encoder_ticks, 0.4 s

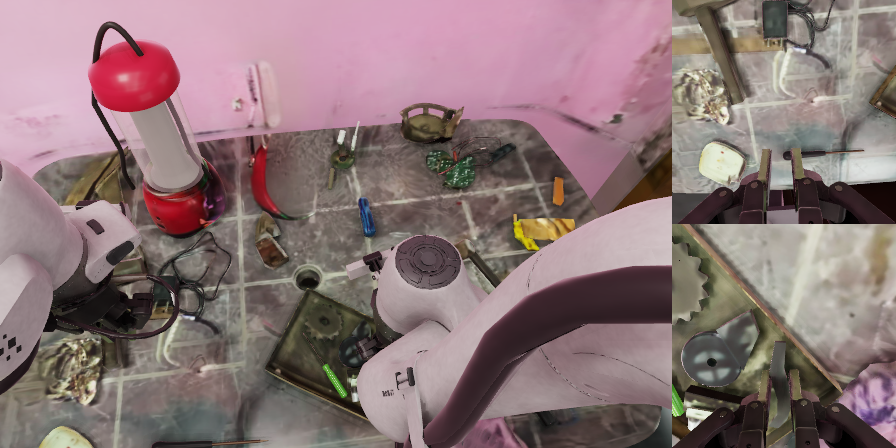R joints 28 7 -2 -159 0 169 10, 349 -162 22, 3 1 -100, 31 -95 0, 20. L joints -14 -23 -4 -156 -2 133 -12, 360 215 196, 1 0 -100, -4 -100 0, 22. Camera 110 -43 850, 50 -5 -86, -11 -99 0
2368,2132,2025,236,2046,3965,2159,20,1892,1783,2000,274,2027,3560,1908,22

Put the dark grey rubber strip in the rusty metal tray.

2368,2139,2029,247,2057,3941,2165,0,1892,1783,2000,274,2027,3560,1908,21
